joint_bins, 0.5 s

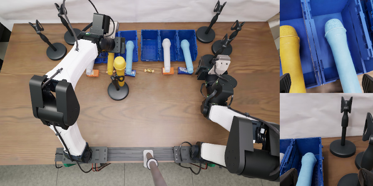R joints -10 88 22 58 -6 0, 400 -305 181, 99 -8 -15, -8 -100 -1, 66. L joints -14 117 94 -34 7 -7, 502 112 145, 50 -23 -83, -18 -97 16, 75. Camera 57 -4 791, 30 1 -95, 0 -100 -1

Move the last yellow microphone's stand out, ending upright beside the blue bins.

145 110 110 137 118 130 180 155 77 46 183 170 172 204
